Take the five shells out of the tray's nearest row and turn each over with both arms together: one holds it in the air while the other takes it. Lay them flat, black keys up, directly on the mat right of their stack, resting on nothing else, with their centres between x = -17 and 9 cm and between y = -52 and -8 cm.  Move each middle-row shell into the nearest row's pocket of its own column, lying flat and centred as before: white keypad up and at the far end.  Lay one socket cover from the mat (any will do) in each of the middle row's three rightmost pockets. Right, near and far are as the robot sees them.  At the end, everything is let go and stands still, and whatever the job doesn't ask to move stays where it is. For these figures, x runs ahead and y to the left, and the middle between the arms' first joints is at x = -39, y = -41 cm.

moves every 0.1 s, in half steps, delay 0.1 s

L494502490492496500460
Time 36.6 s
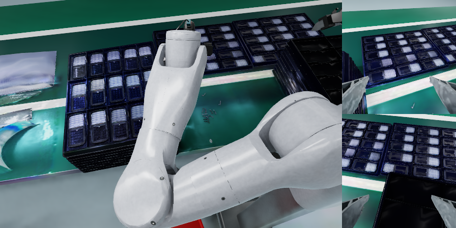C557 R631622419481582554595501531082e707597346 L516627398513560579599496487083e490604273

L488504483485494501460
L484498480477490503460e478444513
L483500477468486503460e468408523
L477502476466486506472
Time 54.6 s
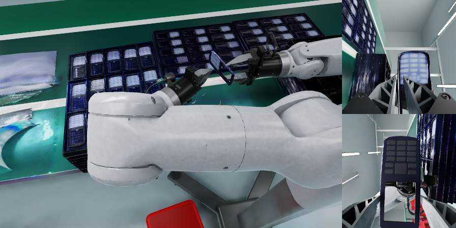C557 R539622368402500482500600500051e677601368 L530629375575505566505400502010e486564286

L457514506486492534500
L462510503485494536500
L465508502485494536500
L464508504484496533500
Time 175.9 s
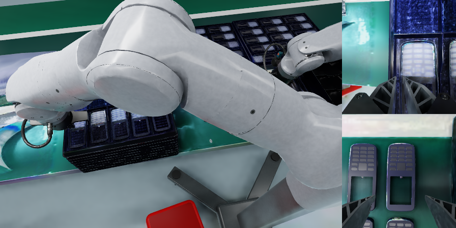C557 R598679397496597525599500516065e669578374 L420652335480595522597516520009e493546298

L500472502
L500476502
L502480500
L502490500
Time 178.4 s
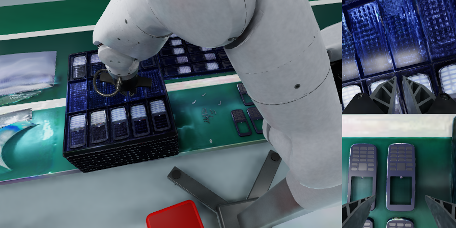C557 R598679397496597525599500516065e669578374 L467642360489597519599513492008e511525306

L563500530493520496500
L562498532494520499500
L562500532494522499500
L564502532494522499500
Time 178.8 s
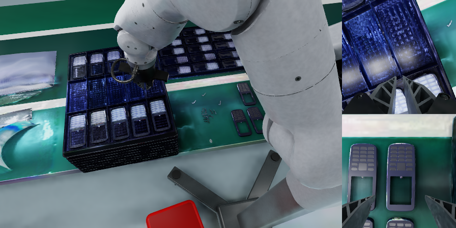C557 R598679397496597525599500516065e669578374 L480642366493598517597511477008e515524310

L563508530492520498500
L563514530493520496500
L559520529495520497500
L557524530494522499500
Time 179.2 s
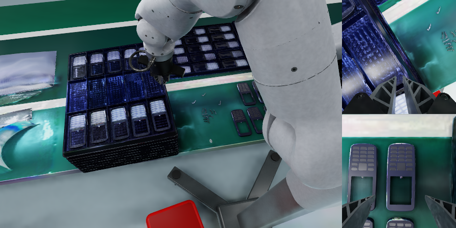C557 R598679397496597525599500516065e669578374 L493644372498599513592507463008e518524316

L555530530494522499500e519514548
L553536529494520499500
L548544524494520499500
L546548523495522497500
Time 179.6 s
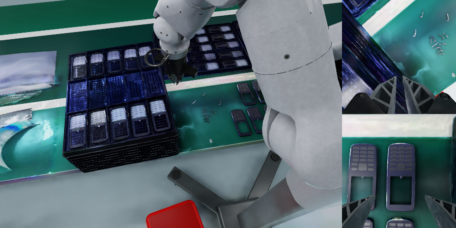C557 R598679397496597525599500516065e669578374 L504650378501600509586504449008e521528325

L540552522494520499500
L538556522494518499500
L533560518496512499500
L529562515498506500500
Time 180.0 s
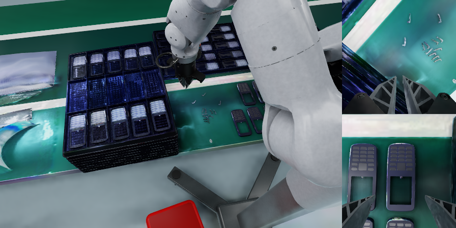C557 R598679397496597525599500516065e669578374 L512661383503600505579501438008e522535334

L531562516
L531560516
L519536509
L515528508
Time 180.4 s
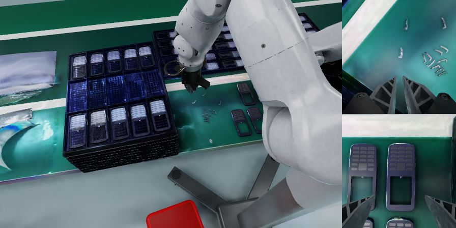C557 R598679397496597525599500516065e669578374 L519673385504600503577499437008e523543342

L516532512
L513526507
L509520506
L510520509
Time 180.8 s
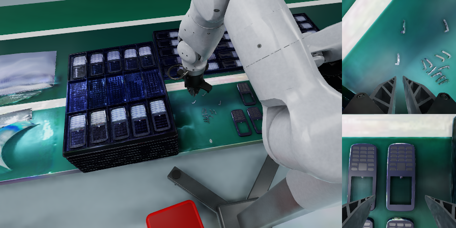C557 R598679397496597525599500516065e669578374 L521678387503600504577500437008e524547345

L509516504
L507514506
L504514507
L503510505
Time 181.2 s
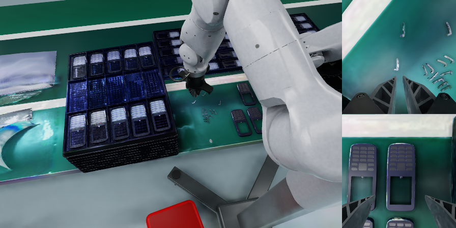C557 R598679397496597525599500516065e669578374 L522681387503600504577500437008e524549346

L503508505
L503510505
L503510503
L501512502
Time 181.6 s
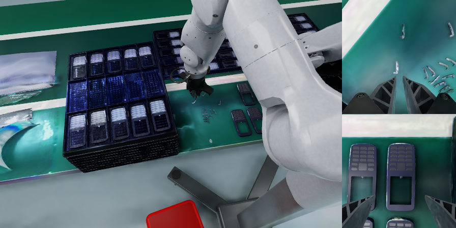C557 R598679397496597525599500516065e669578374 L523683387503600504577500437008e524551347

L501512504
L500510502
L499504504
hold
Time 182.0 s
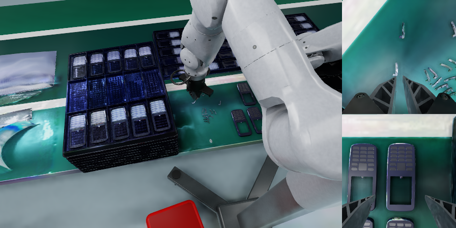C557 R598679397496597525599500516065e669578374 L523685388503600504577500437008e524552348

hold
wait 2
L503504505500498500500
L506506508500494500500
L506508508500494500500
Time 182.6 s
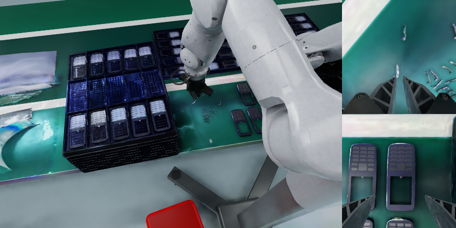C557 R598679397496597525599500516065e669578374 L523686389503600504579500438008e525553348

L504508507500494500500
L502508507
L502510507500496502500
L503510505
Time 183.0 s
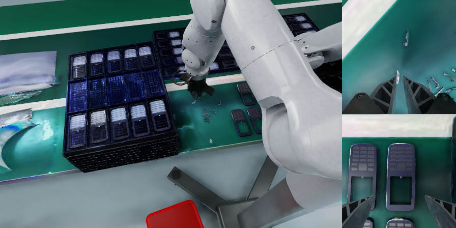C557 R598679397496597525599500516065e669578374 L524687390503600504581500441008e525555349

L505510505500496500500
L503510505
L500510502
L500510500
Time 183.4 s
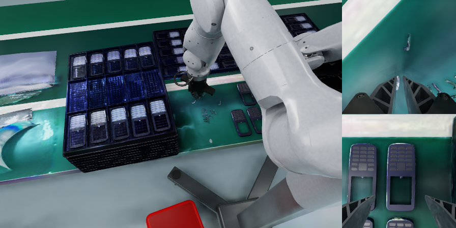C557 R598679397496597525599500516065e669578374 L525689391503600504582500443008e525557350

L500508500
L500506500
hold
L500504502
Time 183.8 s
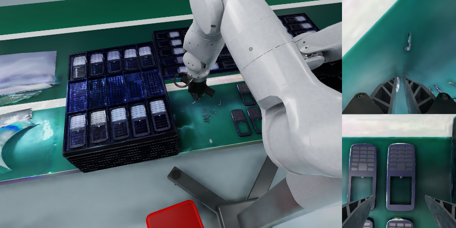C557 R598679397496597525599500516065e669578374 L525691391503600504582500443008e525558350

hold
L500500500
hold
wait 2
L500502500500500500492
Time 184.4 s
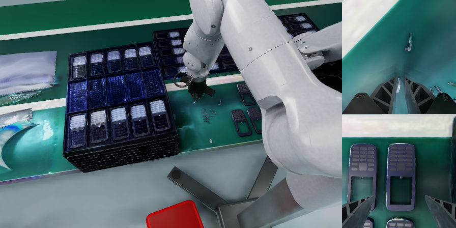C557 R598679397496597525599500516065e669578374 L525691391503600504582500443008e525558350

L500502500500500500492
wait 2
L501498496
L499492496
L496482491
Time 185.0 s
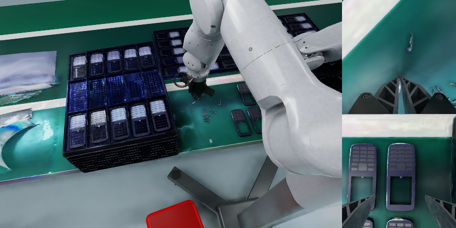C557 R598679397496597525599500516065e669578374 L525691391503600504582500443002e525558350

L490474489
L490476489
L492478492
L495488495
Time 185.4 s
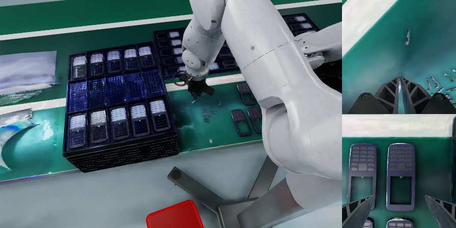C557 R598679397496597525599500516065e669578374 L524686389503600504582500443002e525554349

L497496497
L499498498
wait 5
L498488500
L498476500
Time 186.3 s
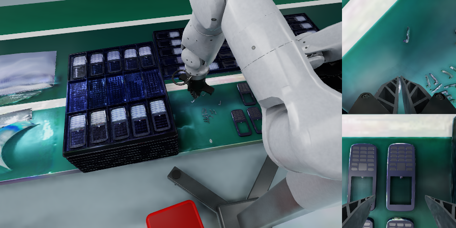C557 R598679397496597525599500516065e669578374 L523685389503600504582500443002e524552347

L487450501
L476430498502496500498
L469422501506482499498
L471422501509470498498
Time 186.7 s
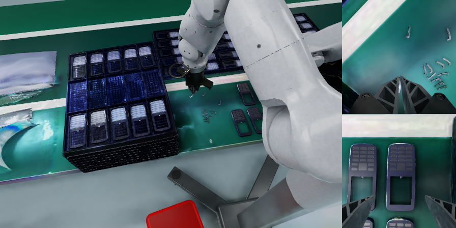C557 R598679397496597525599500516065e669578374 L520674388503600505584500445002e523545343

L471426501511464498498
L471428501511464498498
L467432498511464498498
L463432499513464499498
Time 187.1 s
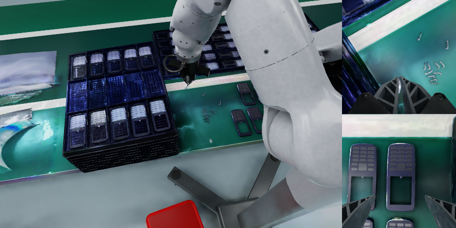C557 R598679397496597525599500516065e669578374 L514660388502599512595501469002e520535332

L458438496511464498498
L453442497511464498498
L446452495511466498498
L442460494511466498498
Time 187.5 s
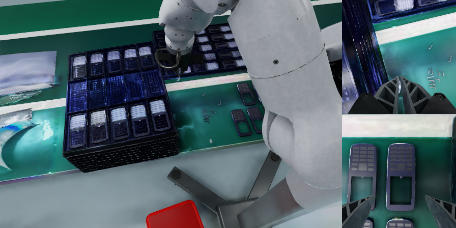C557 R598679397496597525599500516065e669578374 L505648387500598519600501495002e518528322

L436474493508466500498
L434484492508468500498
L433496494506480499498
L435504495504490501498
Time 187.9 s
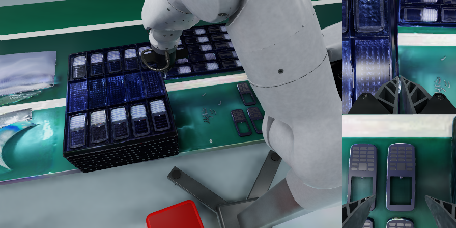C557 R598679397496597525599500516065e669578374 L493643385496597524599500517002e515527316

L450516496
L464526497
L480528499
L490528500
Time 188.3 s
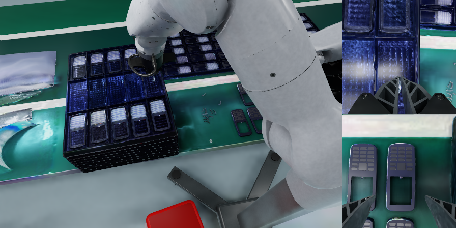C557 R598679397496597525599500516065e669578374 L484647384495597525598500520002e511530317

L496522501
L496514501
L495506503500500500514
L497502503500500500510
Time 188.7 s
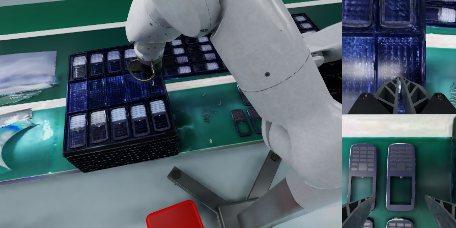C557 R598679397496597525599500516065e669578374 L483650384495597525598500520004e510532318

L500500502500500500506
hold
L500494502
L498488501
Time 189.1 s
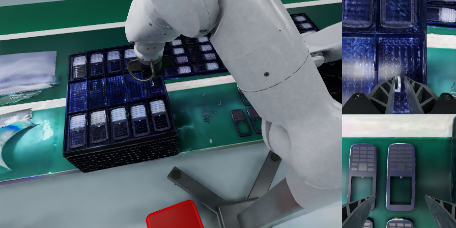C557 R598679397496597525599500516065e669578374 L483651384495597525598500520012e510532318

L497476503
L497466503
L497468503
L497474503
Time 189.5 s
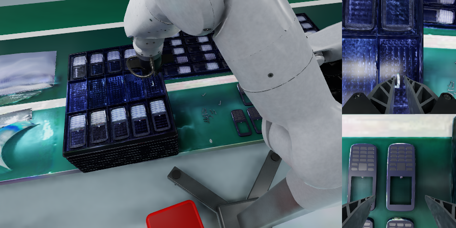C557 R598679397496597525599500516065e669578374 L483646384495597525598500520012e511531316

L500486502
L500494502
hold
hold
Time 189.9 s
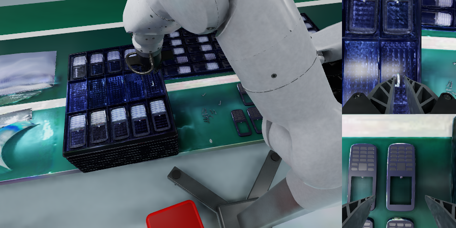C557 R598679397496597525599500516065e669578374 L483644384495597525598500520012e512529316

L512496503
L525496508
L546498515
L561500519
L570504519498508500500
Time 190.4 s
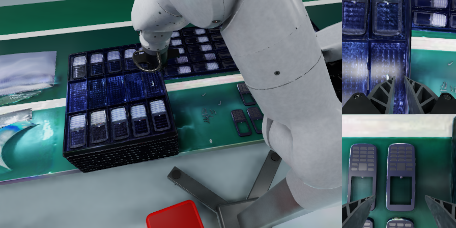C557 R598679397496597525599500516065e669578374 L489643386495597525598500521012e514528317

L570510519496516501500
L566520518493526502500
L566526518491532502500
L562532517491534502500
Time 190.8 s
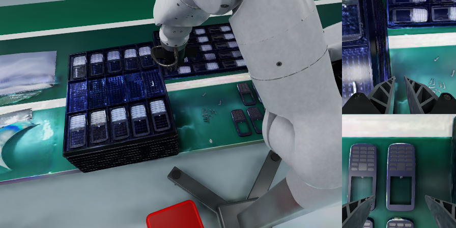C557 R598679397496597525599500516065e669578374 L505646390498598521600501504012e519528323

L557536518491534502500
L553544517491534502500
L552548517491534502500
L548552514492534500500
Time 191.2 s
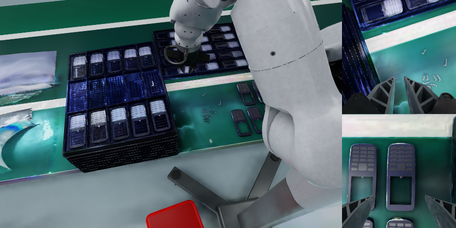C557 R598679397496597525599500516065e669578374 L516655393501599515598503478012e522533332

L544556515492534500500
L540560512491534502500
L538562511491536502500
L538560511491532502500
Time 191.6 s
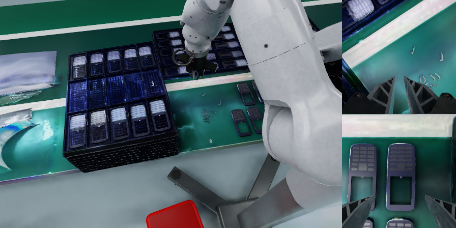C557 R598679397496597525599500516065e669578374 L523665395503600509590502457012e525539340

L536558511491526502500
L523536508496514501500
L517530506
L519532509500502500500
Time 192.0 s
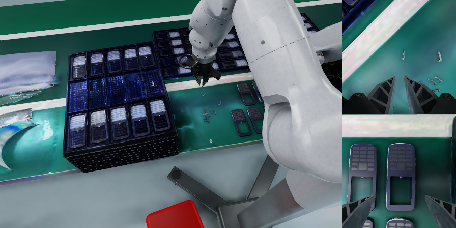C557 R598679397496597525599500516065e669578374 L529674397503600504583500444012e529547347

L517524504
L513520505
L512522509
L511516505
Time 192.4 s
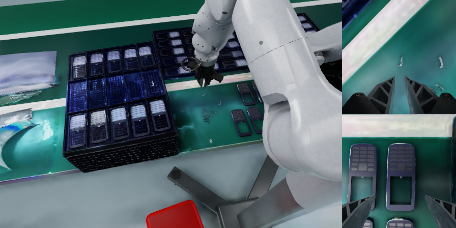C557 R598679397496597525599500516065e669578374 L532679397503600504582500443012e530551350

L509514504
L509514506
L507512504
L505510503
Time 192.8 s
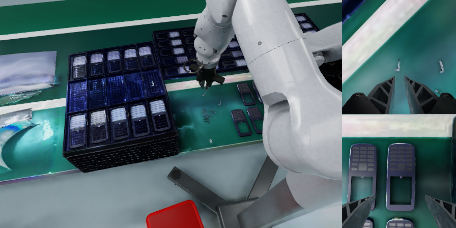C557 R598679397496597525599500516065e669578374 L533682398503600504582500443012e531553351

L503510505
L503510503
L503512503
L503512503
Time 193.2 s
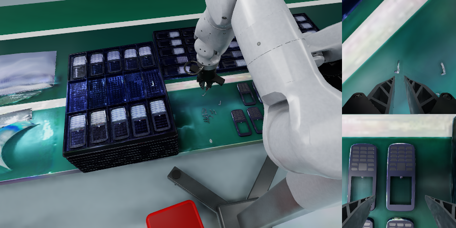C557 R598679397496597525599500516065e669578374 L534683398503600504582500443012e531554352

L503510505
L501506504
L501502502
hold
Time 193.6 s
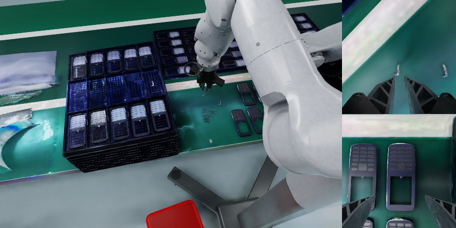C557 R598679397496597525599500516065e669578374 L534685398503600504582500443012e532556352

hold
L503504505
L506508508
L508508510
L506508508
L505510505
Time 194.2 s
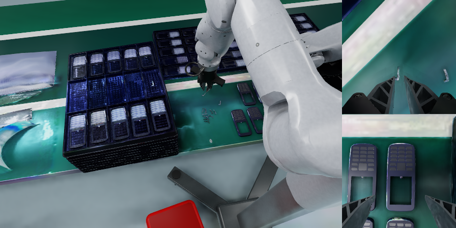C557 R598679397496597525599500516065e669578374 L535686400503600504582500443012e532558353

L505512505
L505512505
L505510505
L503510505
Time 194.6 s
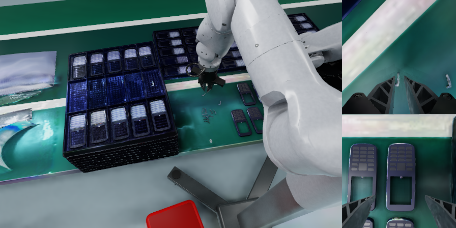C557 R598679397496597525599500516065e669578374 L536688401503600504582500443012e533559354

L503510503
L502510500
L500508500
L500506502
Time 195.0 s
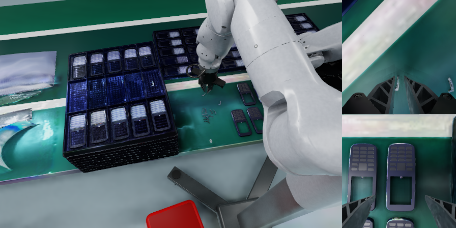C557 R598679397496597525599500516065e669578374 L536690401503600504582500443012e533561355

L500504502
L502504500
L502504500
L500500500
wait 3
L500502500500500500488
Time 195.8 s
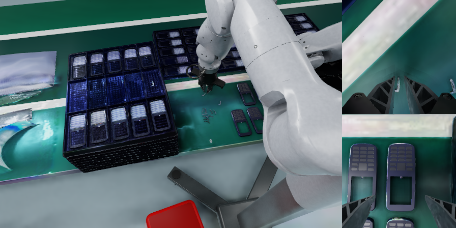C557 R598679397496597525599500516065e669578374 L536691401503600504582500443012e533562355

L500502500500500500488
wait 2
L499498498
L497492495
L496482491
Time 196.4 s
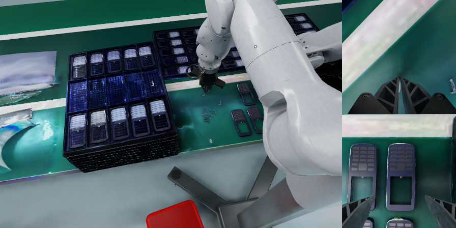C557 R598679397496597525599500516065e669578374 L536691401503600504582500443002e533561355

L492474492
L490476491
L491480494
L495488497
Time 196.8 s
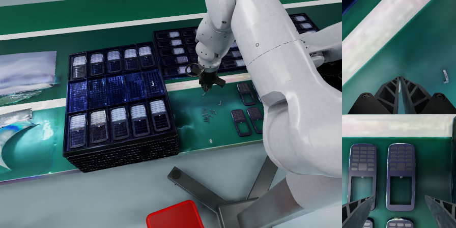C557 R598679397496597525599500516065e669578374 L535686399503600504582500443002e532557353

L496496499
hold
Le508498502
Le508498502
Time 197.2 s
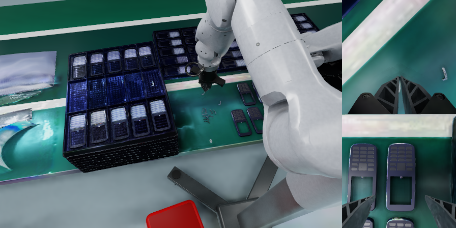C557 R598679397496597525599500516065e669578374 L535686399503600504582500443002e532556353

hold
hold
L498486500
L496474499
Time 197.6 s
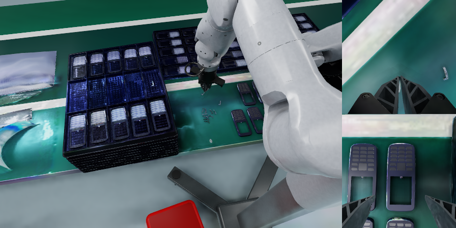C557 R598679397496597525599500516065e669578374 L535685398503600504582500443002e532554352

L474454496
L455438489
L439426487504486501498
L433420486506476499498
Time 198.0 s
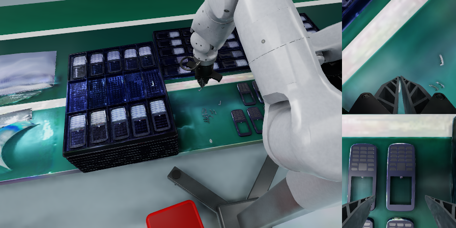C557 R598679397496597525599500516065e669578374 L529675397503600504583500444002e530548348

L434420484509468498498
L436422485511462497498
L434428484511462498498
L431432486511464498498
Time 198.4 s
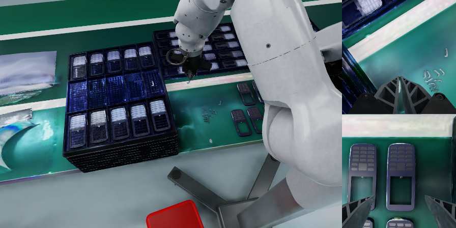C557 R598679397496597525599500516065e669578374 L516660393502599511594502465002e523537337

L438444485509468498498
L440454485509472498498
L440464485508474500498
L436468485508472500498
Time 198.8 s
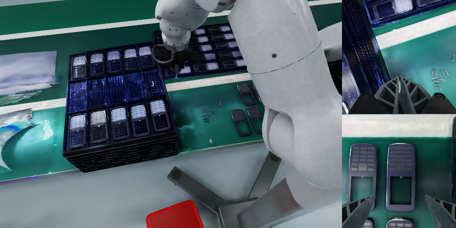C557 R598679397496597525599500516065e669578374 L503649390500599517599502486002e519531327

L436474483507472498498
L434480482507474498498
L430484485508474500498
L430488485508472500498e488500483
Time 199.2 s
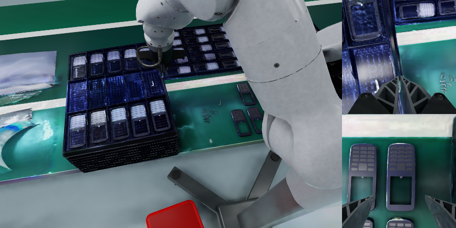C557 R598679397496597525599500516065e669578374 L489644386498598522600501508002e515529320

L430494483506476499498
L426498482506482501498
L432504484504490501498
L436508485
